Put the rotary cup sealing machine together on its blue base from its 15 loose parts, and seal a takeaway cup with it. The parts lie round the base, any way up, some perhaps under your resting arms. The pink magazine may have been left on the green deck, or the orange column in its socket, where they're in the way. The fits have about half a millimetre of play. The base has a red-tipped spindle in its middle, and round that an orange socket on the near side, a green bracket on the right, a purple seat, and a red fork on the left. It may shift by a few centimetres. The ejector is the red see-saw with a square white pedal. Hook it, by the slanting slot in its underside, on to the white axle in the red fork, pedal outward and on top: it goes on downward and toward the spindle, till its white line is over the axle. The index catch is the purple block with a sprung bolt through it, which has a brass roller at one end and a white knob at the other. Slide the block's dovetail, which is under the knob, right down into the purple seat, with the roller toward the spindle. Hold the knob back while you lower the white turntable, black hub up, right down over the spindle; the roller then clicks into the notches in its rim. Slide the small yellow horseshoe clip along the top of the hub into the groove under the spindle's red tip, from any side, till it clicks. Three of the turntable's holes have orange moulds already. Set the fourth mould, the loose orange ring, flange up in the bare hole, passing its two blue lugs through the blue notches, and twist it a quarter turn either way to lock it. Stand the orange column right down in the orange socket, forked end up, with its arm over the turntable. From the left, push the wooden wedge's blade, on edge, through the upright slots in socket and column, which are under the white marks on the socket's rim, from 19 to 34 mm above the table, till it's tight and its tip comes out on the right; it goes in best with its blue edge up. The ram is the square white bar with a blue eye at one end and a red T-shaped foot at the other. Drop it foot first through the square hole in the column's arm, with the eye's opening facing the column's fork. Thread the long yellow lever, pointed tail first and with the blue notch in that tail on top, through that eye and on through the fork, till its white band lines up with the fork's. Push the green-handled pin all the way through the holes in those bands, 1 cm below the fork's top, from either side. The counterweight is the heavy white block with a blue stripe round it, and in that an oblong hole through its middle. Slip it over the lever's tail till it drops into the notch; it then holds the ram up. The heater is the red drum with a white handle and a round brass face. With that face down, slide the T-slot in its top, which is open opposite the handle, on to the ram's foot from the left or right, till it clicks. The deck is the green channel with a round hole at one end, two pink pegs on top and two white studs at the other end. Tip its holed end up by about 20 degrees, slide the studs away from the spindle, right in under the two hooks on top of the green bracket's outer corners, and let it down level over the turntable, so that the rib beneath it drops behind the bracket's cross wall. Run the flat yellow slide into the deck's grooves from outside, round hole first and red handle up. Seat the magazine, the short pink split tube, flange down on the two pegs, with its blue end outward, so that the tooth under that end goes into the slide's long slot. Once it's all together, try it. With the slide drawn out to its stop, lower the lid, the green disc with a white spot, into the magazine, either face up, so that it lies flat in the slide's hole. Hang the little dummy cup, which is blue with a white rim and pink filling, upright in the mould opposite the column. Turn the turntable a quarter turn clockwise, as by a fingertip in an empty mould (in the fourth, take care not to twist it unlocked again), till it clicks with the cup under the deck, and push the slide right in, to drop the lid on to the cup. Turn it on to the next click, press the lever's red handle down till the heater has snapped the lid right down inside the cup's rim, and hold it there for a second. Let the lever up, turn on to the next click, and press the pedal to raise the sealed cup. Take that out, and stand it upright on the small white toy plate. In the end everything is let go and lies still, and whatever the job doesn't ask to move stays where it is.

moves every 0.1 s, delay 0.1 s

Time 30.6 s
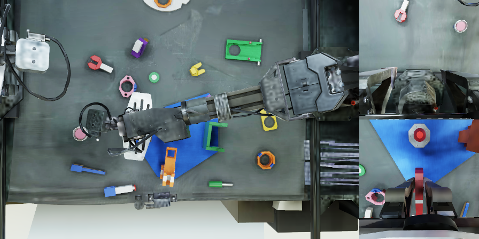C587 R487700252499600500486500401015 L428653281507600498501502600063

R501503499
R501503500
R501504500
R501506500
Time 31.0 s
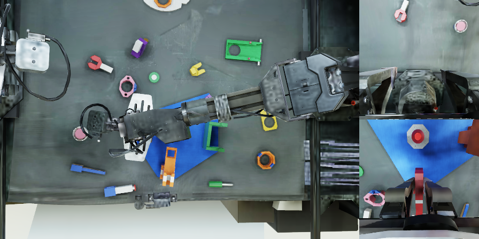C587 R487701251499600500486500401015 L428653281507600498501502600063

R501506500
R501507500
R502509500
R502511500
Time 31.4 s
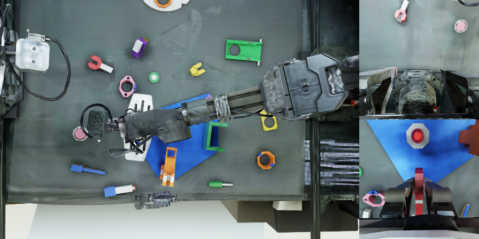C587 R487702251498600500486500401015 L428653281507600498501502600063

R502512500
R502514500
R501514501
R502512501
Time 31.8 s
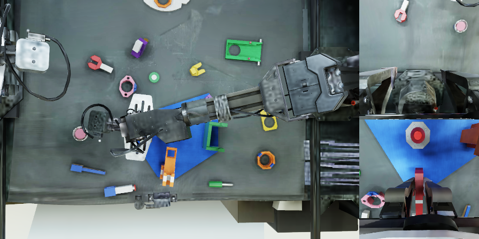C587 R487704251497600500487500401015 L428653281507600498501502600063

R502510501
R503509499
R503509499
R503509499
R503509499
R503509500
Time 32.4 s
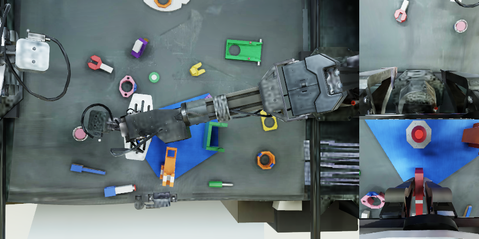C587 R487705252498600501486500401015 L428653281507600498501502600063

R502507499
R502505499
R502504499
R502504499
R501503499
R502504499
R501504500
R501504500
R501503499
R501503499
R501504500
R503505500
R504507500
R505509499
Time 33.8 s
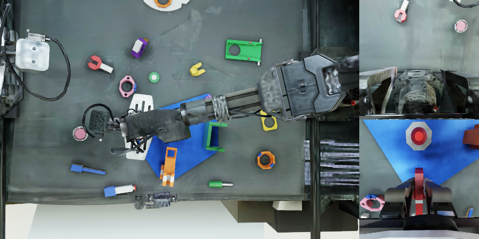C587 R487706252498600501486500401015 L428653281507600498501502600063

R505508499
R506509499
R506507499
R505507499
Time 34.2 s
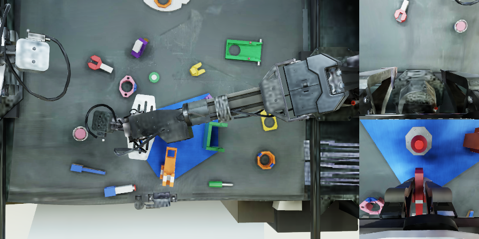C587 R489707251498600500486500401015 L428653281507600498501502600063

R503506500
R502504500
R501503499
R501503499
R502504499
R501503499
R501504500
R501504500
R502504499
R502504499
R501504500
R501504499
R501504500
R501503500
R501504500
R501504500500499499514
R501504499500499499513
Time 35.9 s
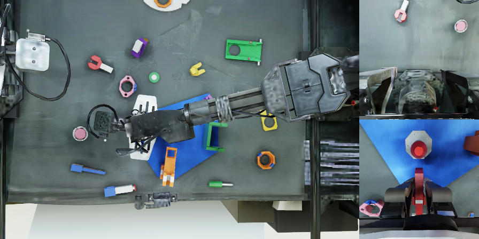C587 R489708251499600500486500401015 L428653281507600498501502600063

R501503499500499499511
hold
hold
hold
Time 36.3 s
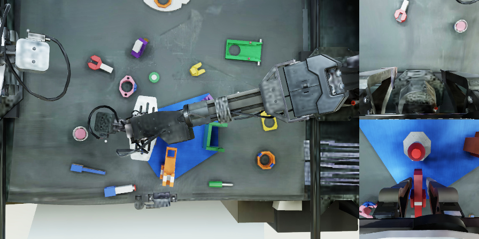C587 R490709251499600500486500401026 L428653281507600498501502600063

hold
R499499502
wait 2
R499499501
R499499501
R499498501
R498498501
R499499501
R499499501
R499499501
R498498501
R498498501
R499499501
R499483501
R498467501500501501500
R496459505500499502500
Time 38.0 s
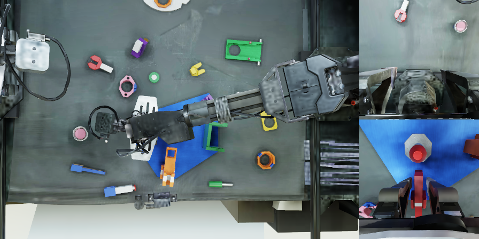C587 R491708251501600501487501401026 L428653281507600498501502600063

R493454509500497504500
R490462519500491504500
R489470529500487503500
R488478539499484503505
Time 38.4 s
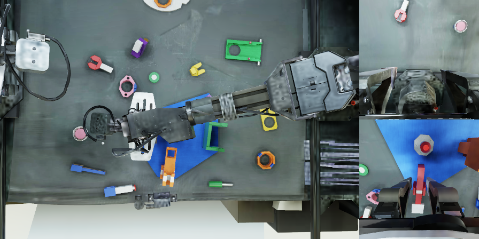C587 R489697254501600501499501400026 L428653281507600498501502600063

R487482543499482503505
R488483544499481503506
R489485543500480502500
R491488541500480502500
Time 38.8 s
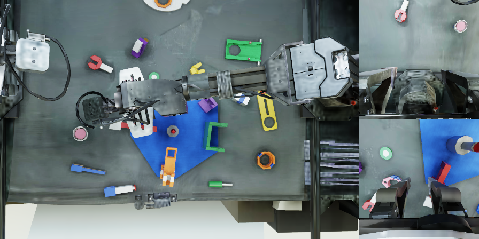C587 R486694267500600500522500402033 L428653281507600498501502600063

R492491541500480502500
R494494543500481501505
R495494544500481501505
R497494544499481501505
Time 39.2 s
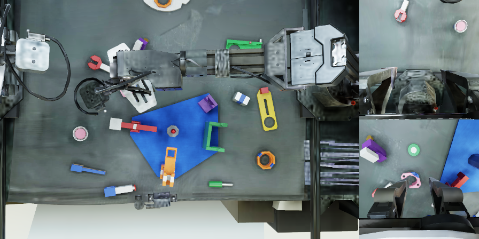C587 R484692280499600499548500412037 L428653281507600498501502600063

R498494544499480501500
R499494543499480501500
R499495541500481501500
R499495528500489501500
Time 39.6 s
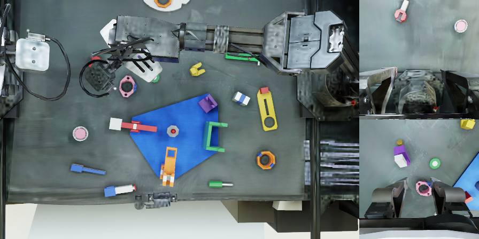C587 R483690294499600498570500429040 L428653281507600498501502600063

R500497525500491501506
R501499522499490501506
R501500524499490501500
R500499518499495501500
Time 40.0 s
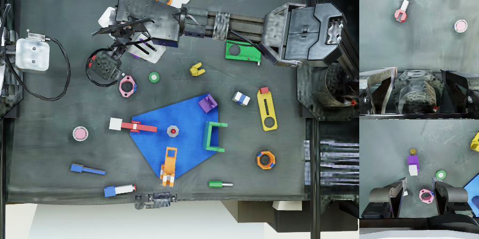C587 R484690301499600498581500441045 L428653281507600498501502600063

R500503512
R499507506500499501500
R500509504
R502511504500499500500
